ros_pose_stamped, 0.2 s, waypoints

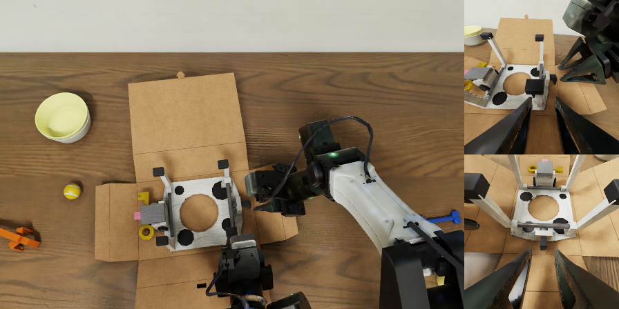R 348 -50 61, -8 70 -71, 99 15 3, 34. L 254 -9 89, 88 12 -45, 15 -99 4, 34. Camera 151 3 818, 37 0 -93, 1 -100 0
right_pose: {position: {x: 0.3477, y: -0.0499, z: 0.0609}, orientation: {x: -0.599, y: -0.704, z: -0.261, w: 0.278}}
right_gripper: {position: 0.0343}
left_pose: {position: {x: 0.2540, y: -0.0091, z: 0.0893}, orientation: {x: -0.849, y: -0.073, z: -0.522, w: 0.023}}
left_gripper: {position: 0.0344}

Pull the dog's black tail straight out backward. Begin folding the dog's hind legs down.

right_pose: {position: {x: 0.3478, y: -0.0421, z: 0.0436}, orientation: {x: -0.605, y: -0.698, z: -0.249, w: 0.290}}
right_gripper: {position: 0.0340}
left_pose: {position: {x: 0.2579, y: -0.0034, z: 0.0774}, orientation: {x: -0.856, y: -0.052, z: -0.513, w: 0.031}}
left_gripper: {position: 0.0335}
